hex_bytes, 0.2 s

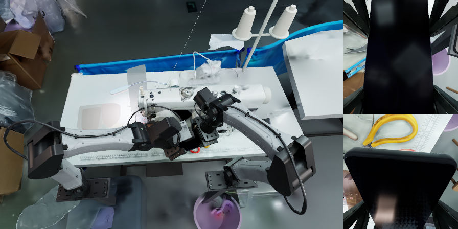R 111 733 319, -26 97 -5, 38 5 -93, 75. L 35 738 291, 56 80 21, 36 0 -93, 75. Camera 851, 0 86 50, 100 0 0

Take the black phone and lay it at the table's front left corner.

8008008008008008000BD8008008008007FE808696
